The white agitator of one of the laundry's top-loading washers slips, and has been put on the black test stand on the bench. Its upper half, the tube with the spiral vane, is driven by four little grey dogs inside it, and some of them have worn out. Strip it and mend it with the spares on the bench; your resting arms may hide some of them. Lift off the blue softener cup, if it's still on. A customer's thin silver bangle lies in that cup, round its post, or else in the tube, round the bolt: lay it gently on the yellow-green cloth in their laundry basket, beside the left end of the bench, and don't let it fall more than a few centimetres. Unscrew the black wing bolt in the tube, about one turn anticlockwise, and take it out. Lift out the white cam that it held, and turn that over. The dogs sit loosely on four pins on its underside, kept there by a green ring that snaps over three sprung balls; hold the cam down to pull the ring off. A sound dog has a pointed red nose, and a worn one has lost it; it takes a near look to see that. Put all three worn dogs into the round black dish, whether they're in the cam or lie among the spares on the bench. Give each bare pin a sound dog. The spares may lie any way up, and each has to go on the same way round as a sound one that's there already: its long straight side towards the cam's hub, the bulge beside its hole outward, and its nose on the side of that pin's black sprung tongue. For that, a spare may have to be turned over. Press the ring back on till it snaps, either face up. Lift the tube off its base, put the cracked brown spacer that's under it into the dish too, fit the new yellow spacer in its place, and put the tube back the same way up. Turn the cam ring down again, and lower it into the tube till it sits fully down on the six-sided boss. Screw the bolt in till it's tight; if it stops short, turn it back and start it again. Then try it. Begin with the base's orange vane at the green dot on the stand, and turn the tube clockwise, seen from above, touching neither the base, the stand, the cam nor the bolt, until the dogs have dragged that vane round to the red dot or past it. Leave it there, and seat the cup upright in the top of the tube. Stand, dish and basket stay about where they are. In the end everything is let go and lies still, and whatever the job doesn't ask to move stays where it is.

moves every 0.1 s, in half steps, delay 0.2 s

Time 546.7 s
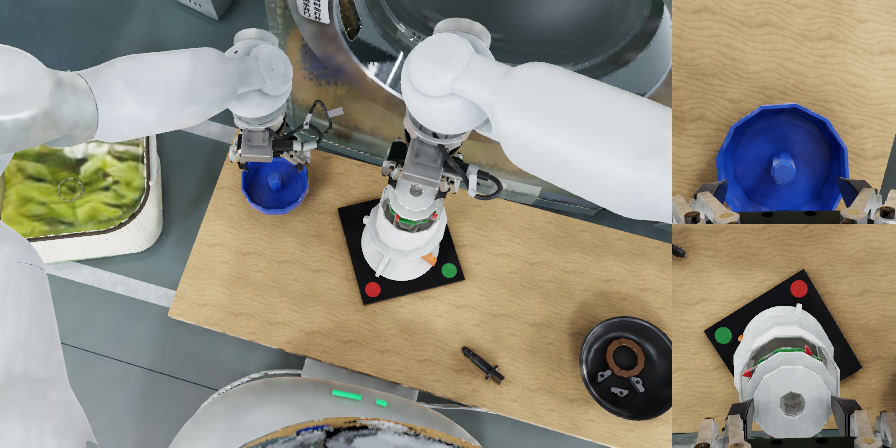C571 R527725338500600500403499526056e593617285 L472767364501600500400501501082e416636319

R502546500
R502530498
R502524500
R501526504e502530502
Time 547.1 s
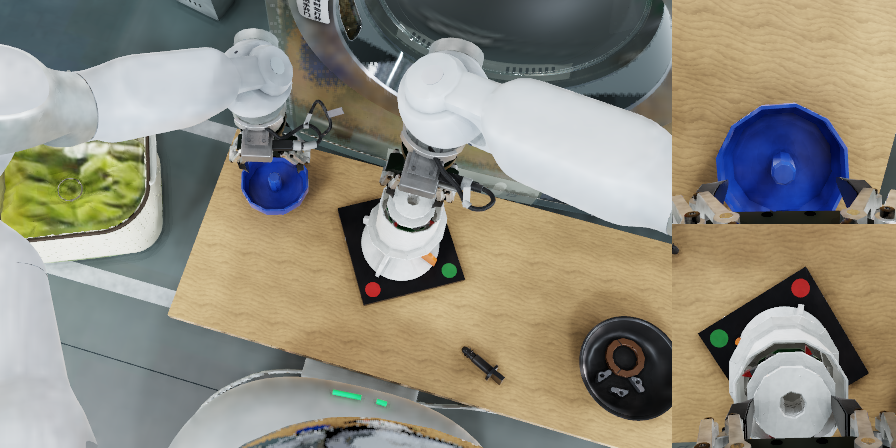C571 R527733338500600500403500526056e592621286 L472767364501600500400501501082e416636319

R500528500e502536502
R500516498
R503510503
R505512503
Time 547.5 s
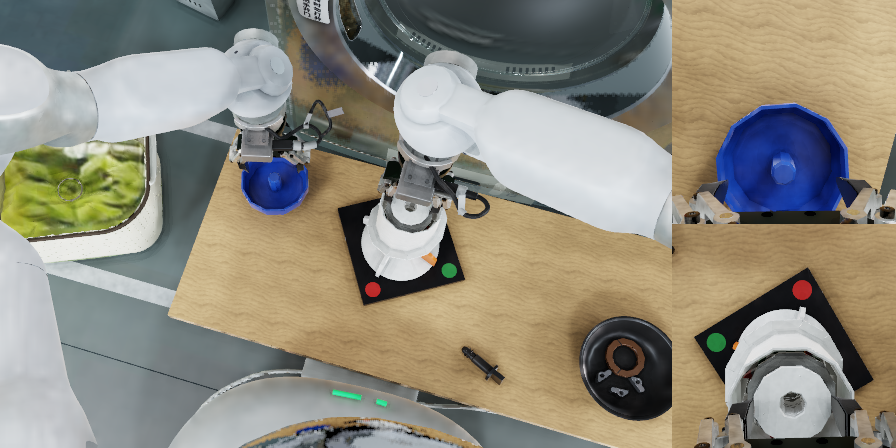C571 R527738338500600500403500526056e592626286 L472767364501600500400501501082e416636319

R502516502
R502512502
R502514500e504522499
R502514500e503524497
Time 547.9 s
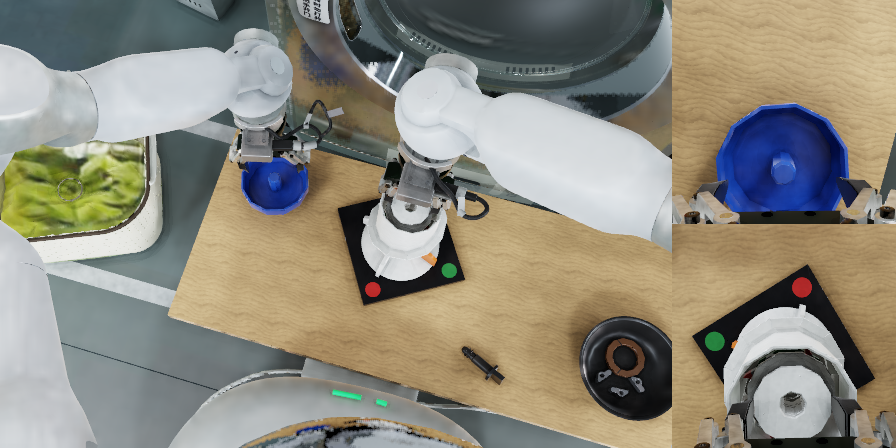C571 R527739338500600500403500526056e592628286 L472767364501600500400501501082e416636319

R502512500
R503504503
hold
hold
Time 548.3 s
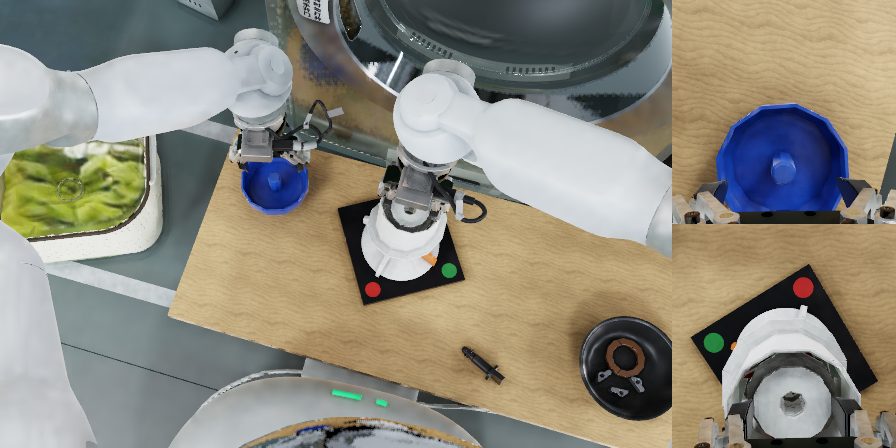C571 R527742338500600500403500526056e592630286 L472767364501600500400501501082e416636319

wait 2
R502506500
R502512500
R502516500
R500510500
hold
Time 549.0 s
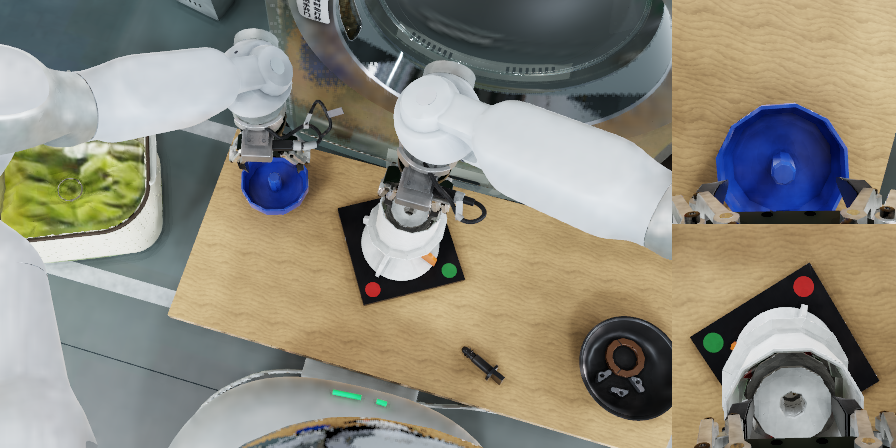C571 R527743338500600500404500526056e592631286 L472767364501600500400501501082e416636319

hold
hold
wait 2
R500500500500500500514
R500500500500500500505
